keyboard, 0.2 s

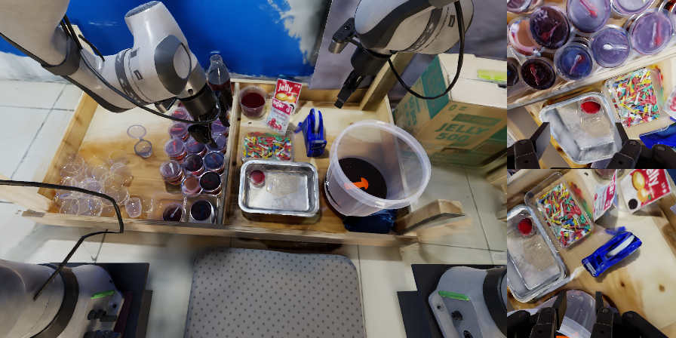R 248 556 493, -17 98 -5, 56 14 82, 35. L -93 617 414, 30 94 -14, 41 0 91, 73. Camera 830, 0 90 45, 100 0 0

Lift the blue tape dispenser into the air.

R> a4 f10 w16 k1 e5 l2 z8 L> d6 r7 w15 k1 q5
